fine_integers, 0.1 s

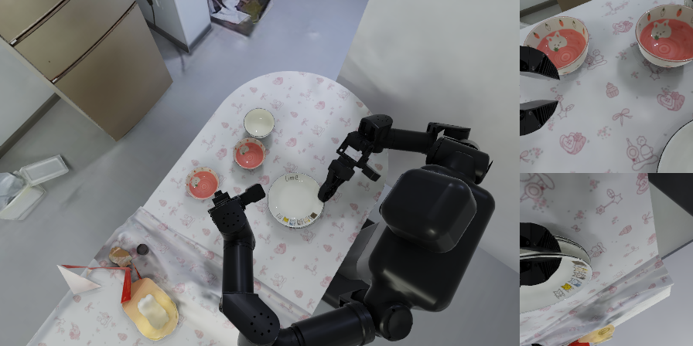R 247 -41 61, 3 88 -47, 55 38 74, 6. L 532 177 100, 32 -15 -94, -82 45 -35, 26. Camera 285 313 1278, 16 -24 -96, -84 -55 0
24667,-4149,6124,-7354,-23687,-14349,566,53204,17719,9957,-14824,24997,-4405,2638

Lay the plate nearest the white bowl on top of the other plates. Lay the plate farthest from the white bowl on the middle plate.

24528,-4242,5866,-7386,-23687,-14260,1953,55304,17976,9751,-15342,24736,-3841,2790
